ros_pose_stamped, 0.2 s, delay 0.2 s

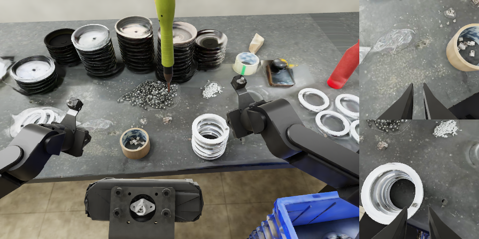R 436 -165 153, 55 27 -79, 44 -90 0, 26. L 409 247 94, 58 -20 -79, -33 -94 0, 12. Camera 22 -28 665, 63 1 -78, 3 -100 0
right_pose: {position: {x: 0.4358, y: -0.1647, z: 0.1533}, orientation: {x: -0.923, y: -0.212, z: -0.314, w: 0.073}}
right_gripper: {position: 0.0257}
left_pose: {position: {x: 0.4093, y: 0.2471, z: 0.0936}, orientation: {x: 0.933, y: -0.160, z: 0.318, w: 0.053}}
left_gripper: {position: 0.0120}

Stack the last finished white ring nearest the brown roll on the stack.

finished: true
